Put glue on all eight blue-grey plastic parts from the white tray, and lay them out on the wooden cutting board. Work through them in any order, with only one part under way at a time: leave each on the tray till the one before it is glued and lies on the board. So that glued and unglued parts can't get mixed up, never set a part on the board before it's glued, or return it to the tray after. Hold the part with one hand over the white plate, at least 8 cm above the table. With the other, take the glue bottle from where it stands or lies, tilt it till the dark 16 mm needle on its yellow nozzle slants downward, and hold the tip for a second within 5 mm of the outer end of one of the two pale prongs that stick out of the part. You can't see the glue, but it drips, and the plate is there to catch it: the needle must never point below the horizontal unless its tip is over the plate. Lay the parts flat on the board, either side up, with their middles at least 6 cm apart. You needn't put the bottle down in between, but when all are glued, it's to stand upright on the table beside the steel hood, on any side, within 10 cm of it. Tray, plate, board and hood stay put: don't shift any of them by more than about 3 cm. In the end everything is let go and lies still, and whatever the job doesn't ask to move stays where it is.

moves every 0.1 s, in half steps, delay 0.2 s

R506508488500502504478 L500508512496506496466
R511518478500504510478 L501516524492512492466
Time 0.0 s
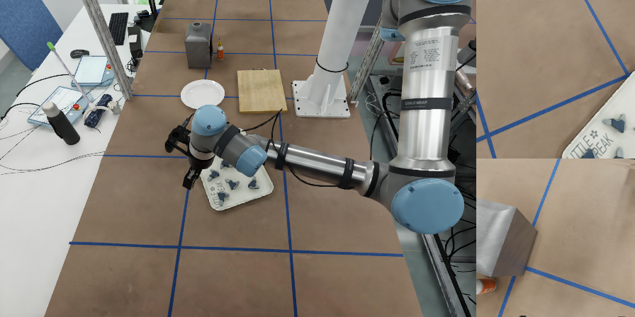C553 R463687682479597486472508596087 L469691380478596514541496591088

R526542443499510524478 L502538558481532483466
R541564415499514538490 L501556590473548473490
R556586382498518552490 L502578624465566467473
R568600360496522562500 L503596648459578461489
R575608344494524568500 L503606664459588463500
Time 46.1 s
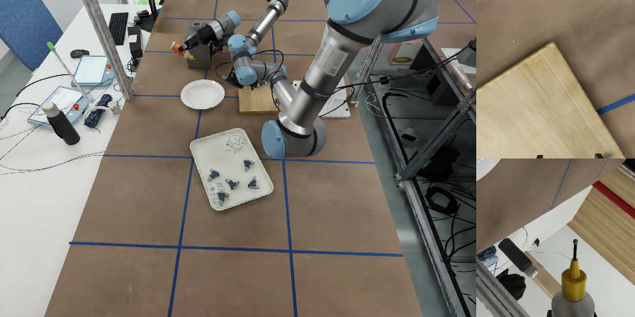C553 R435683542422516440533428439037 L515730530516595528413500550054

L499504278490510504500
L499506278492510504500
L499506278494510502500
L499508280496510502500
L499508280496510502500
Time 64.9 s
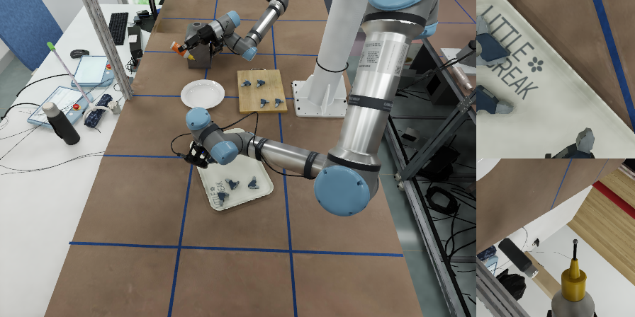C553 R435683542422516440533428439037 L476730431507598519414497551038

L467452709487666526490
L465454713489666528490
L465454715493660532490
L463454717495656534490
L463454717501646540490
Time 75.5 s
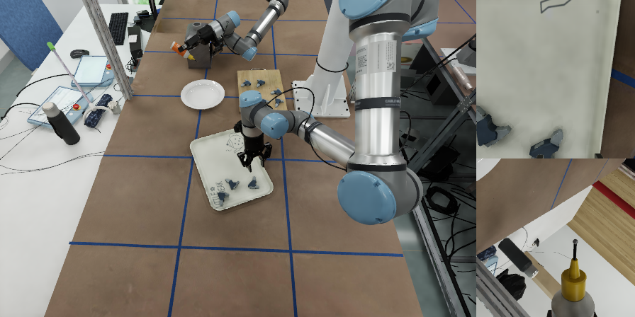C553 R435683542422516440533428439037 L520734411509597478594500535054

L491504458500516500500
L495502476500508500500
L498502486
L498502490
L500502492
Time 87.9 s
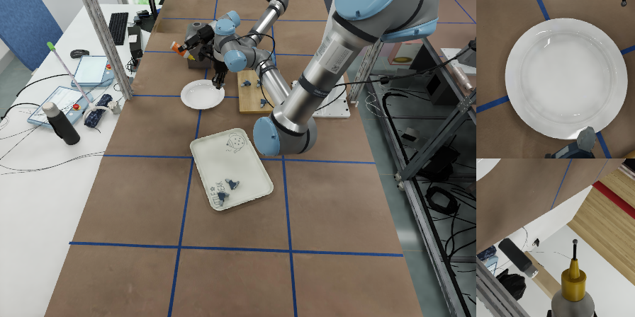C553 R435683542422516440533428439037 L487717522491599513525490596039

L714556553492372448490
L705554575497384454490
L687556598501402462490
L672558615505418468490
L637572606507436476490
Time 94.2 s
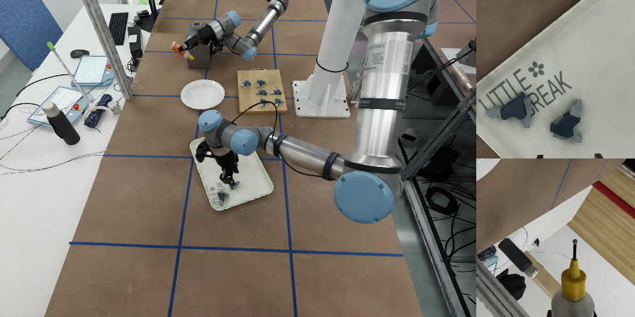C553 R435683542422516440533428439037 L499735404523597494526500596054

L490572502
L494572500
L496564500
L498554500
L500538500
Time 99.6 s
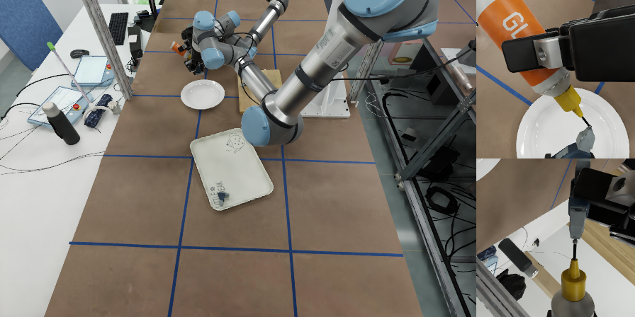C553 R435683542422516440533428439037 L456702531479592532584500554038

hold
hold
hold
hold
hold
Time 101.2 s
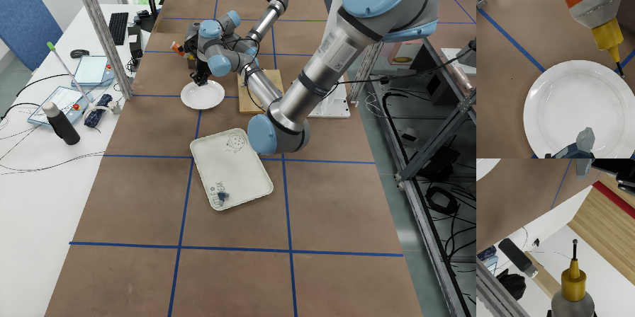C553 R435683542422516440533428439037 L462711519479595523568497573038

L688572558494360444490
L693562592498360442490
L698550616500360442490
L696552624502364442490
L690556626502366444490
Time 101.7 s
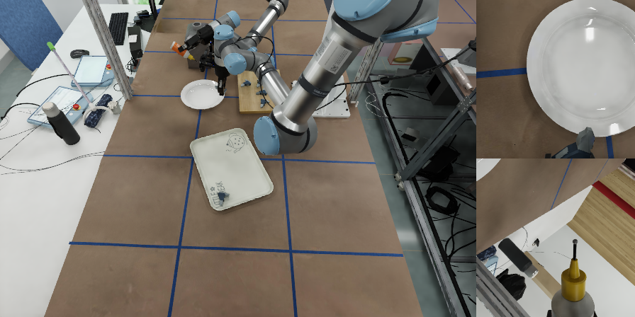C553 R435683542422516440533428439037 L489724523497599510498490599038

L662570609500386452490
L635582594501404458490
L592586565501436470490
L557586542499460480490
L533574523500478488490
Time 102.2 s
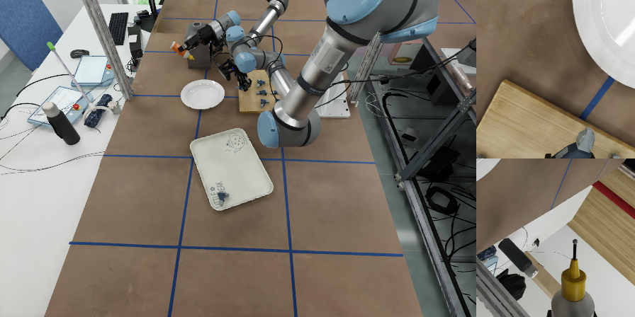C553 R435683542422516440533428439037 L511733538513598514442496582038

L518562513500490494490
L512542508
L508528506
L506512504500500498516
L504504504500500500516
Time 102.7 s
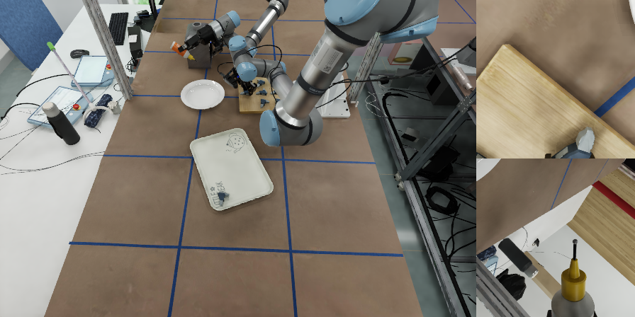C553 R435683542422516440533428439037 L516743542518597516432500573038

L504500504500500500516
L504498504500500500516
L506498504500500500516
L506498504
L506498504
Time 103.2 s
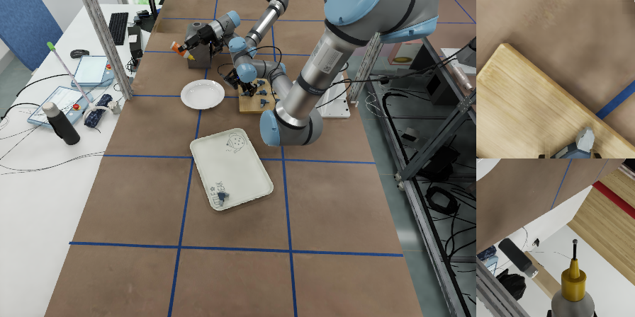C553 R435683542422516440533428439037 L516744542518597516432500573052

L504498504
L504498502
L504500502
L504500502
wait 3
L502484502
L502468502
L498438486
L493414470500498500500
L482420425500496500500
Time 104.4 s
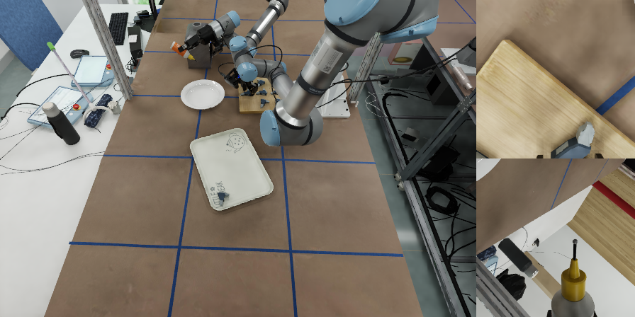C553 R435683542422516440533428439037 L517742542518597516432500573054

L476434383500494498500
L469456341500492498500
L462474309500490498500
L459484291500490500500
L457490281502490500500
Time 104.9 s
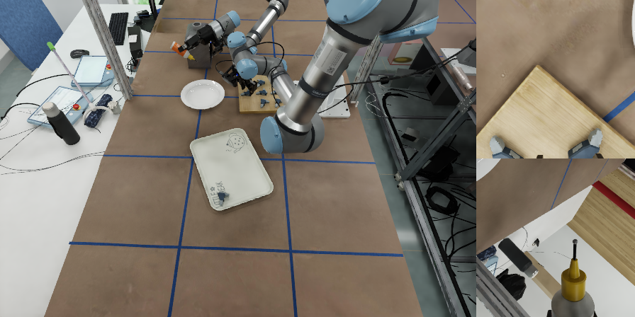C553 R435683542422516440533428439037 L514732527517597516430500571054

L457492277502488500500
L457494273502488500500
L457496273500488500500
L457498273500488498500
L457498273500490498500
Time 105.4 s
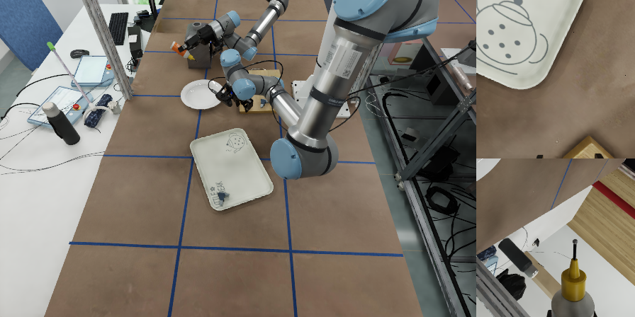C553 R435683542422516440533428439037 L507731494516597518426500567054

L457500273500490498500
L457502273500490500500
L457502273502488500500
L457504273502488500500
L457508271500488500500
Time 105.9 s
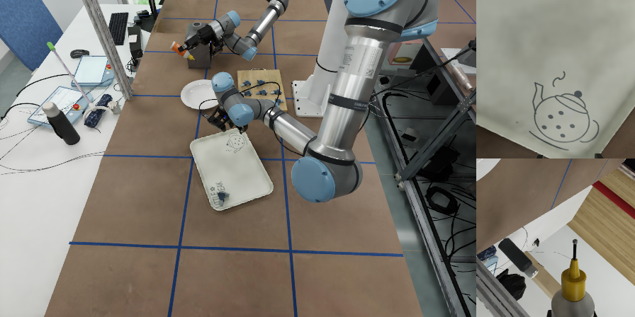C553 R435683542422516440533428439037 L500731460515597518422500563054

L457508271500488500500
L459510271500488498500
L459510273500488498500
L459510277502488498500
L464510299502490500500
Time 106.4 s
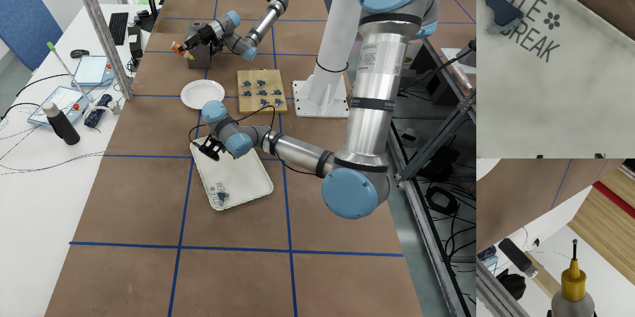C553 R435683542422516440533428439037 L494733430514597519419500559054

L468508319502492500500
L475506359502494500500
L483504393
L490502432
L495502460
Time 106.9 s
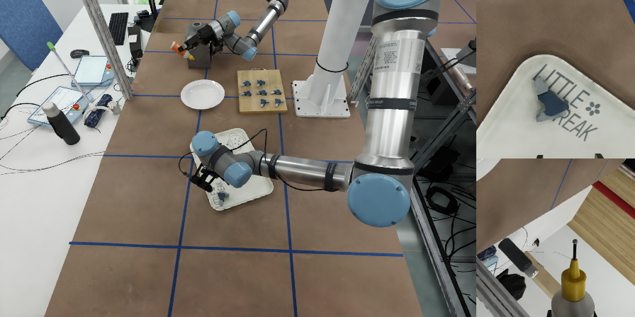C553 R435683542422516440533428439037 L488734399513597520416500555054

L497500478
L500500488
L500500494
L500500496
hold
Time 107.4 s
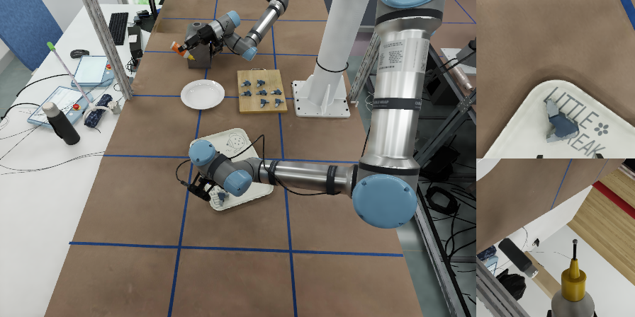C553 R435683542422516440533428439037 L487734395513597520416500554054

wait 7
L498510498
L498520494
L496542490
L498564488
L498572490
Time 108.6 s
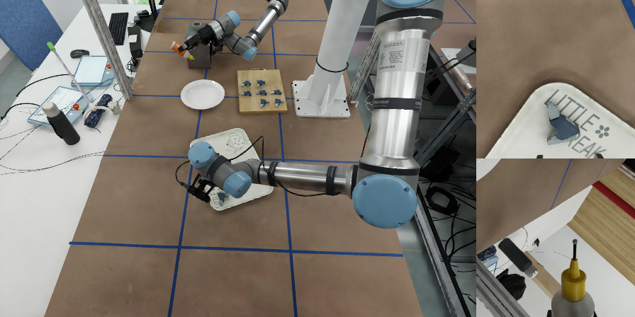C553 R435683542422516440533428439037 L487736394513597521416500554054

L498574492
L498564494
L500554496
L500540498
L500528498
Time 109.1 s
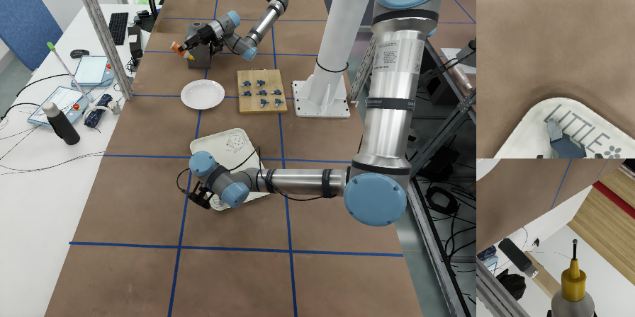C553 R435683542422516440533428439037 L487745393513597521416500554054

L500514500498500500460
L500504500498500500460
L500500500498500500460
hold
L500498500498500500460
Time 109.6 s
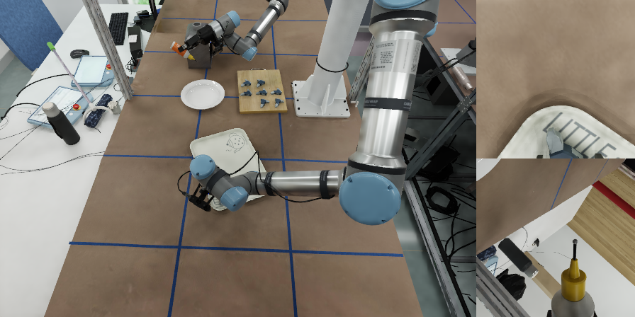C553 R435683542422516440533428439037 L487748392513597521416500554050

L500500498498500500463
L500500498500500500463
L500502498500500500463
hold
L500486498
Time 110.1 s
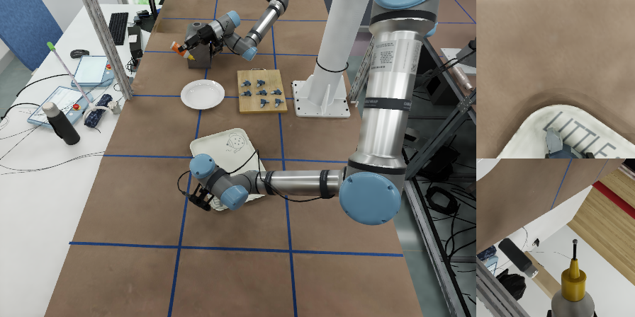C553 R435683542422516440533428439037 L487748393513597521416500554038

L500470498
L498430510500506502490
L499396522500512502490
L494384562498534506490
L489384598498554510490
L485406641496580514490
L478426673497598518490
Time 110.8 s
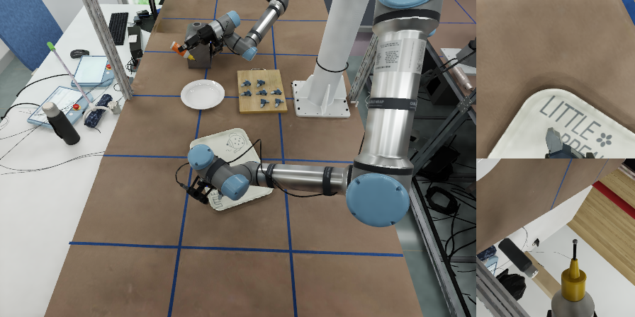C553 R435683542422516440533428439037 L486736397514597519421499561038

L476444695495612518490
L477456709495620520490
L475460715495622520490
L475464719497624522490
L475464721499622522490
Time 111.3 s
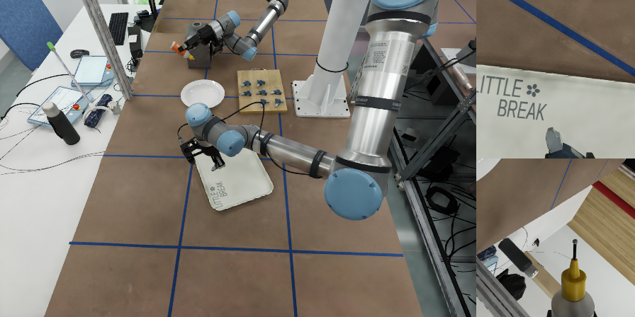C553 R435683542422516440533428439037 L482726424512599510464495593038

L473466723499620524490
L473464723501616526490
L473464725505612526490
L473464725509606530490
L473464725511602530490
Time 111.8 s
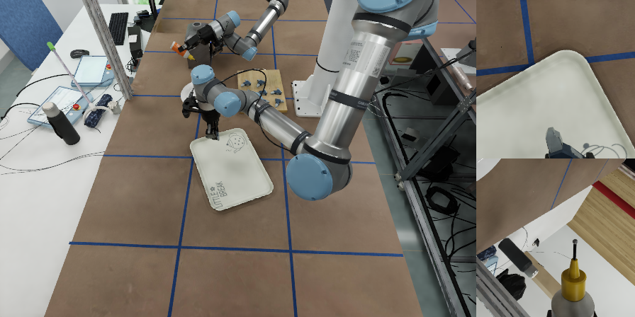C553 R435683542422516440533428439037 L478721454505600504520495598038

L473466725517594531490
L471466725521588533490
L471466727527582533490
L471466727531578533490
L467460721531570531490
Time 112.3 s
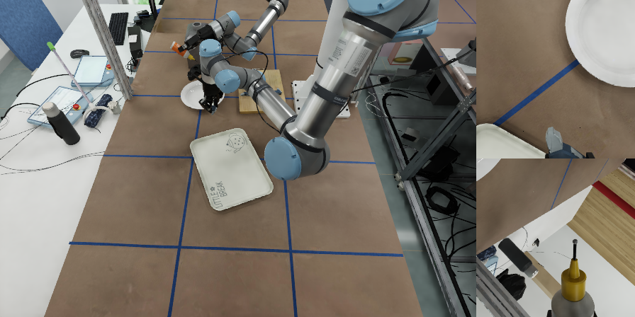C553 R435683542422516440533428439037 L474715491492599513570496571038

L465454713531562529490
L460446687525548523490
L455440664519536517490
L458444625512524512490
L463450595508514506490
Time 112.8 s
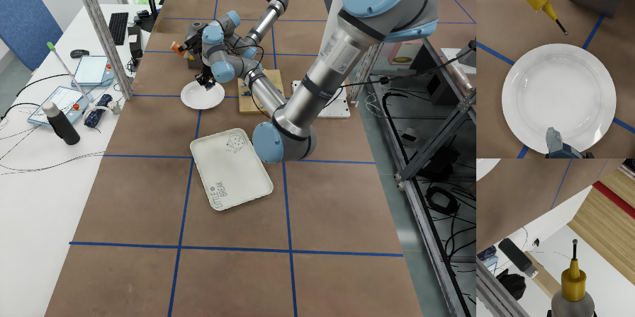C553 R435683542422516440533428439037 L468708522486594532590499544038

L470460565504508504490
L475468545
L483478527
L491486516
L494492508
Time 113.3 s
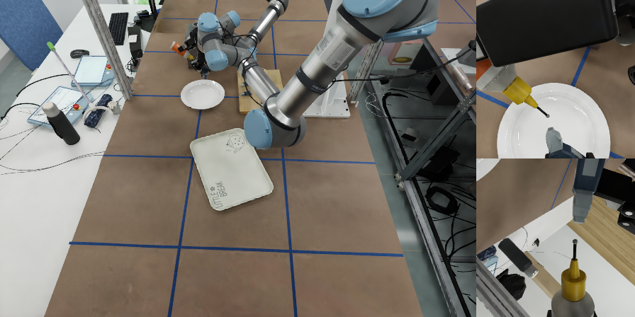C553 R435683542422516440533428439037 L464702533485592536592500539038

L496496504
hold
hold
hold
hold
hold
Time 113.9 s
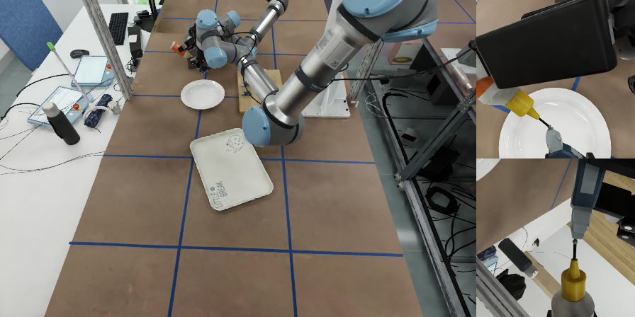C553 R435683542422516440533428439037 L463701535485592536592501538038

hold
hold
hold
hold
hold
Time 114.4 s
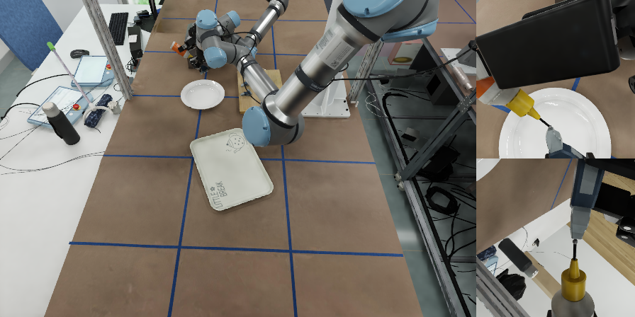C553 R435683542422516440533428439037 L463701535485592536592500538038

hold
hold
hold
L508508492
L513516484
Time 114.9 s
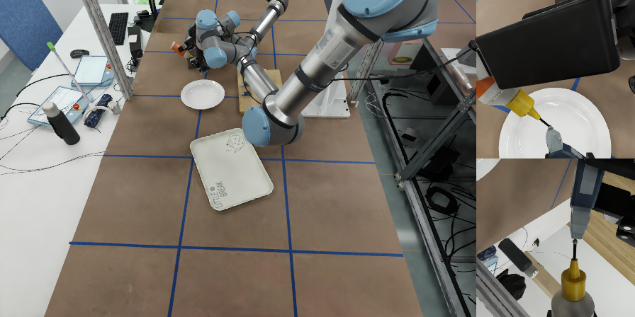C553 R435683542422516440533428439037 L463701535485592536592500539038

L539538465500484492490
L564558450498468486490
R498504510490504492490 L596572451493432472490
R497506518477510485490 L621578456491400460490
R497516536453520469490 L635578466488374450490
R498526552433530456490 L645576473486360444490
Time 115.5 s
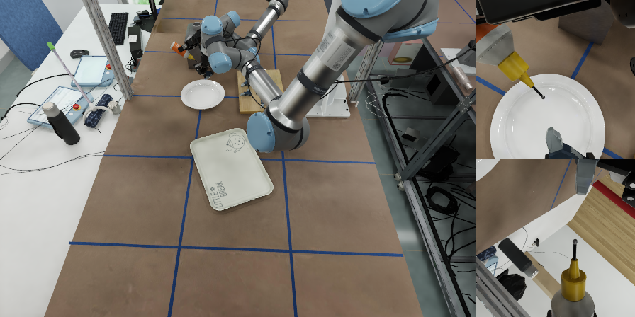C553 R435683542422516440532427440037 L469706530486593533586495550038

R506536560416538445490 L649574479486352440490
R512546566404544439490 L651572481486348440490
R524554563398548435490 L652572483484346438490
R534558561396550433490 L652572485484344438490
R550562558396550435490 L650580485486348438490
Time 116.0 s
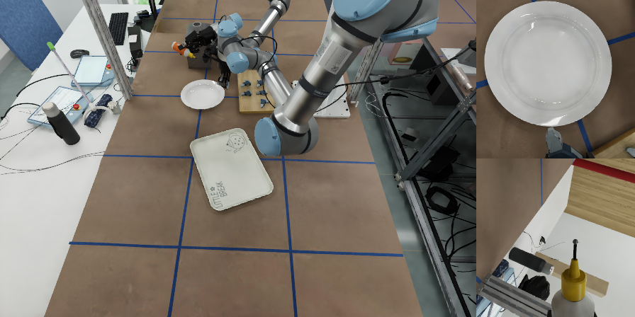C553 R435687550415515449501404471037 L492718526496598519520482596038

R562564556396550437490 L646588487486352440490
R582564565406546445490 L622598490488376450490
R596564575414544453490 L598604493489400458490
R627570596417546457490 L564598494491434472490
R652576613417550457490 L538588495495460482490
